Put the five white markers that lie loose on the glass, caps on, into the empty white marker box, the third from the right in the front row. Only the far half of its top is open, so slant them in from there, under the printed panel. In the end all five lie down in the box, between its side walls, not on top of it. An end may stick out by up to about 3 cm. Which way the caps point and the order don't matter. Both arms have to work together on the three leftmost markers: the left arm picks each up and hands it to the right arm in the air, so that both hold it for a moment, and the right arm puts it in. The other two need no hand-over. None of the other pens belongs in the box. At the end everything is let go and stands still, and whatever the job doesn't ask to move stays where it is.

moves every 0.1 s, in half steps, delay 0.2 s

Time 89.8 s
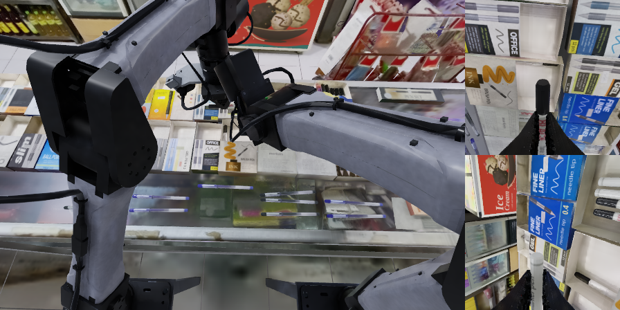C563 R519609340507571570501570429012 L500609339510599498497502600008

hold
hold
hold
hold
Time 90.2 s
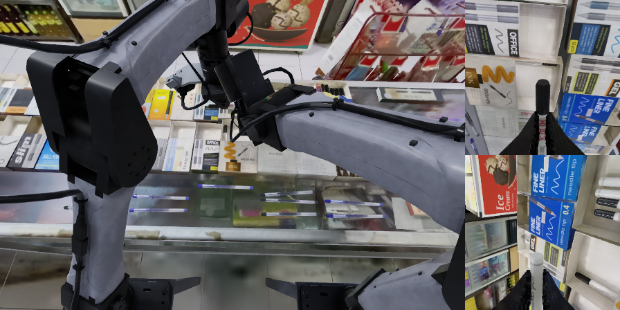C563 R519609340507571570501571429011 L500609339510600498497502600008

hold
L500500500500500500532
L500500500500500500532
L500500500500500500519
R498494501
R499494502
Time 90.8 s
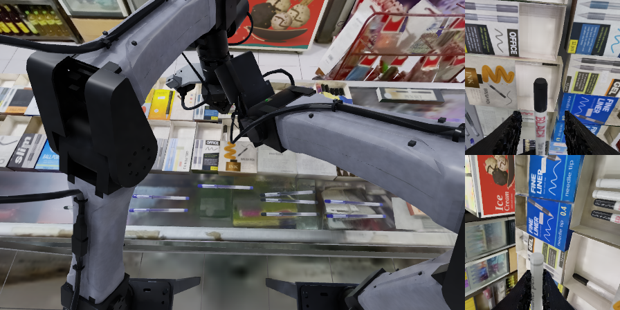C563 R519610339508571570502570429011 L500609339510599498497502600039

R499494502
R499494502 L500470500507500496500
R498494501 L500440500515500493500
R504494505498494494490 L471440488515504493500
R509494508496486487490 L443440478513506494500
R512492511494480481490 L424446469511510495500
R510492512495482485490 L436456488511508495500
